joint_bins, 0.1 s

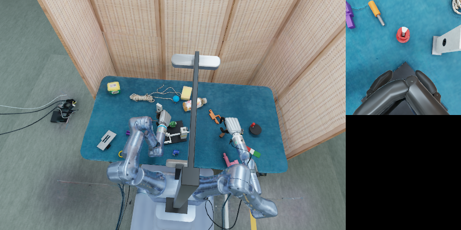R joints -18 -110 74 -105 -65 -7 291, 396 -243 179, 16 74 -66, 93 12 36, 23, tips -29 100 109, -51 117 133, -52 87 95, -55 85 65, -70 83 53. L joints -88 -106 9 -93 -3 95 73, 433 153 107, 16 30 -94, 90 -43 1, 38, tips 23 98 119, 45 124 139, 38 76 82, 48 74 63, 62 70 51. Camera -155 32 1297, 47 2 -88, 8 -100 2

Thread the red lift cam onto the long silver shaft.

128 128 128 128 128 128 128 74 128 128 128 128 128 128 128 128 128 128 128 128 128 128 128 132 119 140 141 133 126 142 116 128 128 128 128 128 128 128 128 128 128 128 128 128 128 128
